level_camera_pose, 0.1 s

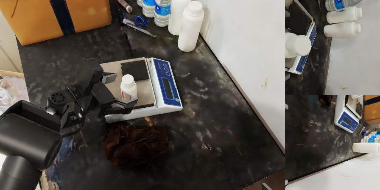R 319 607 134, -28 57 77, 94 -1 35, 107. L -43 603 363, 71 44 56, 62 -1 -78, 92. Camera 742, 0 87 49, 100 0 0
R580652284472557577594499535107 L489651341571544556562499422092

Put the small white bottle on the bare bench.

L490652342570544556562500422092
